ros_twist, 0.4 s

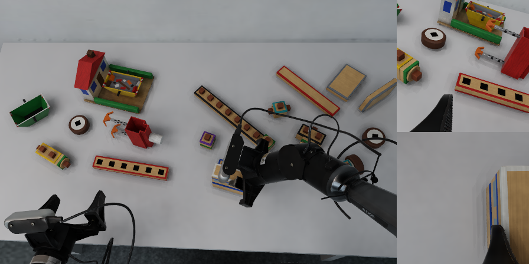R 240 -44 87, 15 46 -87, 96 -29 0, 31. L 173 286 144, 92 -8 -39, 1 -97 23, 100. Camera 1 -6 849, 41 6 -91, 1 -100 -6

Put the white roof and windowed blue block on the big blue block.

right_twist: {linear: {x: -0.010, y: -0.003, z: -0.014}, angular: {x: -0.02, y: 0.03, z: 0.01}}
right_gripper: {position: 0.000}
left_twist: {linear: {x: 0.000, y: 0.000, z: 0.000}, angular: {x: 0.00, y: 0.00, z: 0.00}}
left_gripper: {position: 0.100}
